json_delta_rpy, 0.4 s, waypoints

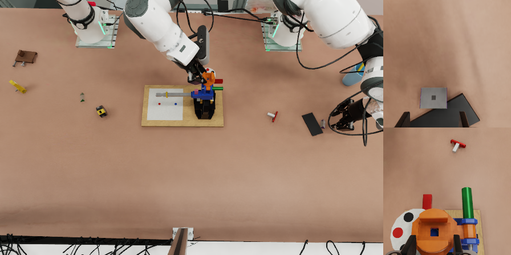R 408 66 263, 1 51 -86, 100 -1 0, 43. L 504 656 69, -3 -17 -98, 97 -24 1, 56. Camera 840 27 936, -32 0 -95, -1 100 0

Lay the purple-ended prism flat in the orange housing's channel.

{"right": {"position": {"x": -0.5, "y": -10.4, "z": 16.2}, "rotation": {"roll": -0.1, "pitch": 0.1, "yaw": 0.1}}, "left": {"position": {"x": -6.4, "y": -6.0, "z": -34.3}, "rotation": {"roll": 0.0, "pitch": 0.1, "yaw": 0.1}, "grip": 0.64}}
